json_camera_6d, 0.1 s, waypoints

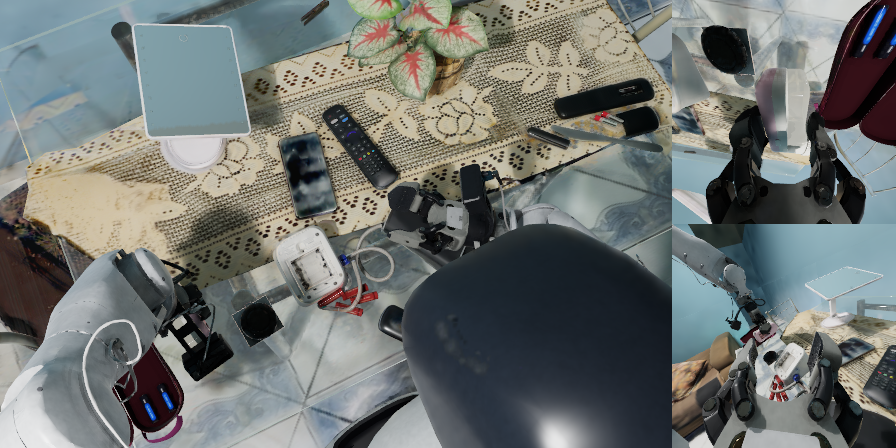R 85 -15 1055, -98 -17 -13, 6 -79 62, 73. L -250 149 1118, 7 27 96, -80 59 -10, 55. Camera 1200, 0 -33 -94
{"right": {"position": [0.085, -0.015, 1.055], "rotation": [0.204, -0.595, -0.777, 0.057, -0.786, 0.616], "gripper": 0.073}, "left": {"position": [-0.250, 0.149, 1.118], "rotation": [0.591, 0.765, -0.256, -0.803, 0.586, -0.105], "gripper": 0.055}}

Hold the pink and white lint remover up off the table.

{"right": {"position": [0.088, 0.011, 1.040], "rotation": [0.148, -0.956, -0.253, -0.213, -0.281, 0.936], "gripper": 0.074}, "left": {"position": [-0.237, 0.140, 1.077], "rotation": [0.791, 0.579, -0.199, -0.562, 0.815, 0.140], "gripper": 0.015}}
